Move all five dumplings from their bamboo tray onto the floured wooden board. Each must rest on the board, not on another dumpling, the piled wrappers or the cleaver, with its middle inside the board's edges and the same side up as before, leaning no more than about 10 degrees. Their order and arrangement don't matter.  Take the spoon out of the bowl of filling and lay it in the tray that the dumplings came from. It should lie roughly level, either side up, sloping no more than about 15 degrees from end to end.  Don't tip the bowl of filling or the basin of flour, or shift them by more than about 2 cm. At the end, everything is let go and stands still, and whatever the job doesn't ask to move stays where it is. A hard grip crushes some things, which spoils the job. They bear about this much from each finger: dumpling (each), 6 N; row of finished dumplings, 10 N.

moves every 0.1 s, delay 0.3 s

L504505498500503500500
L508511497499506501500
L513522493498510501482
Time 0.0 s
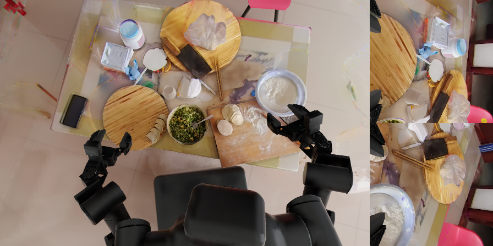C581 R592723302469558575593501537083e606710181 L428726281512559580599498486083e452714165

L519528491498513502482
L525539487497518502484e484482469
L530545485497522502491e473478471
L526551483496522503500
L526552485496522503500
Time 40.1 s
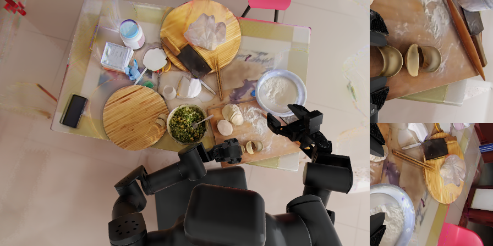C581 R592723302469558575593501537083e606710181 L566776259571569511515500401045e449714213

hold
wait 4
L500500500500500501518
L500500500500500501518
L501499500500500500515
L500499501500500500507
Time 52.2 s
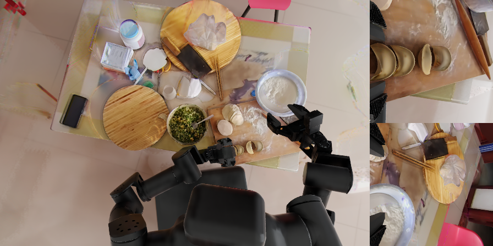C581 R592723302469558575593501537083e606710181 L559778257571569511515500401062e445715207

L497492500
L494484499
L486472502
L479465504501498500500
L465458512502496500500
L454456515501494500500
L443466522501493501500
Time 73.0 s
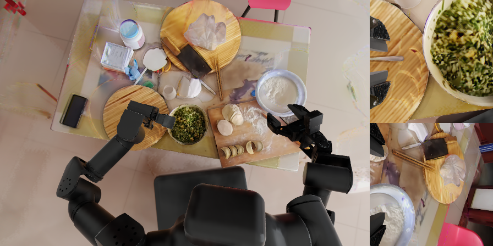C581 R592723302469558575593501537083e606710181 L460762296504600505466506406030e413688221

L499495504
L499495504
L499496504
L499496504
L499497503
L499498502
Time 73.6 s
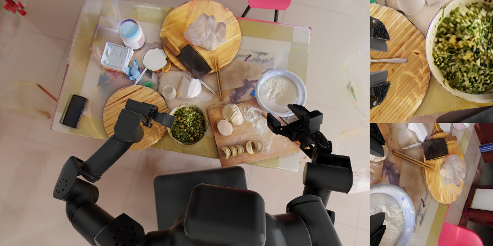C581 R592723302469558575593501537083e606710181 L460757297504600506466507406030e412687222

hold
hold
hold
hold
hold
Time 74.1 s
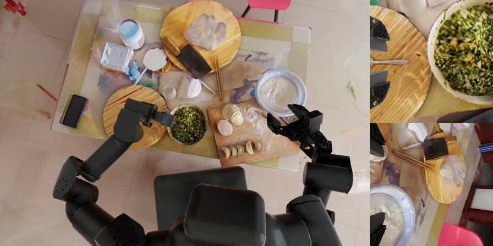C581 R592723302469558575593501537083e606710181 L460756298504600506467508406030e411686222

hold
hold
hold
hold
hold
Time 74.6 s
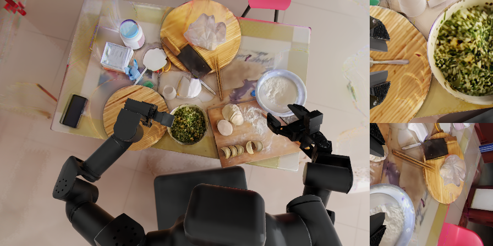C581 R592723302469558575593501537083e606710181 L460756298504600507467508406030e411686222

hold
hold
hold
hold
hold
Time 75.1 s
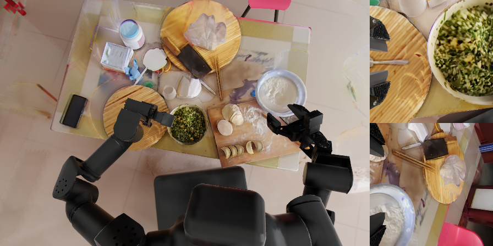C581 R592723302469558575593501537083e606710181 L460756298504600507467508406030e411686222

done
